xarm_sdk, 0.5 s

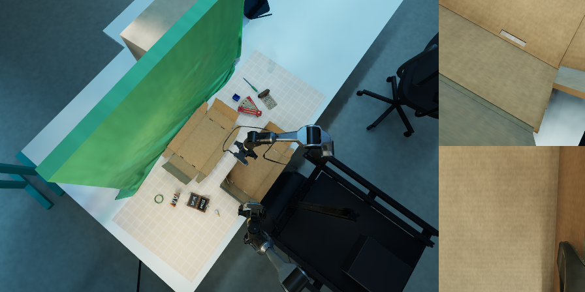R 335 -3 49, -3 21 -98, 100 3 -3, 2. L 121 190 21, 26 -45 -86, -85 -53 2, 95. Camera 319 238 1218, 13 -16 -98, -78 -63 0
right.set_servo_cartesian([335.2, -3.1, 48.8, -178.5, -12.1, 91.2])
right.set_gripper_position(20)
left.set_servo_cartesian([121.0, 190.1, 20.8, 178.8, -31.2, -57.5])
left.set_gripper_position(812)

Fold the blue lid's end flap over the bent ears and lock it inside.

right.set_servo_cartesian([330.0, -6.6, 40.1, -177.1, -11.2, 90.5])
right.set_gripper_position(0)
left.set_servo_cartesian([135.0, 166.8, 38.4, 180.0, -28.5, -48.9])
left.set_gripper_position(661)
